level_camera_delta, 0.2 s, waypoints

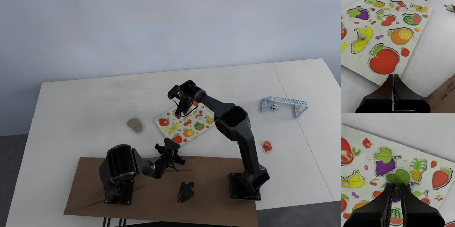R 68 905 494, -4 100 8, 63 -3 78, 11. L 17 959 289, 39 68 63, 85 0 -52, 0. Camera 976, -1 89 46, 100 1 0

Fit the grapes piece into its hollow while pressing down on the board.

R473502495501486501489 L495510494496500503500
